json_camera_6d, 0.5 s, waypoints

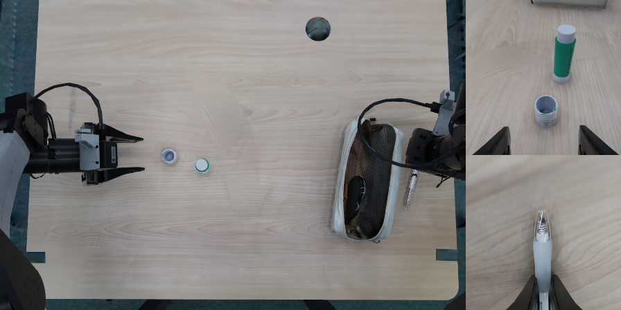R 349 5 844, 2 7 100, 96 28 -4, 11. L -171 -2 798, 91 -2 42, 7 99 -10, 49. Camera 860, -1 -10 -100
{"right": {"position": [0.349, 0.005, 0.844], "rotation": [0.280, -0.958, 0.065, 0.960, 0.279, -0.036], "gripper": 0.011}, "left": {"position": [-0.171, -0.002, 0.798], "rotation": [0.415, -0.116, -0.902, 0.068, 0.993, -0.097], "gripper": 0.049}}

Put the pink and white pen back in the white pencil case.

{"right": {"position": [0.349, 0.005, 0.844], "rotation": [0.280, -0.958, 0.063, 0.960, 0.278, -0.036], "gripper": 0.004}, "left": {"position": [-0.171, -0.001, 0.799], "rotation": [0.417, -0.116, -0.901, 0.068, 0.993, -0.097], "gripper": 0.050}}
